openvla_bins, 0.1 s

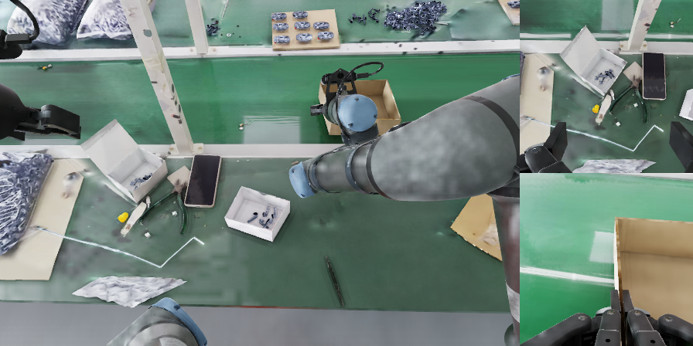R 197 -191 1085, -4 -21 98, 99 -11 2, 4. L -337 -63 602, 7 13 99, 100 -2 -7, 88. Camera 851, -5 -56 -83

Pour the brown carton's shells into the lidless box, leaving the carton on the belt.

128 129 129 128 128 128 0 128 128 128 128 128 128 255
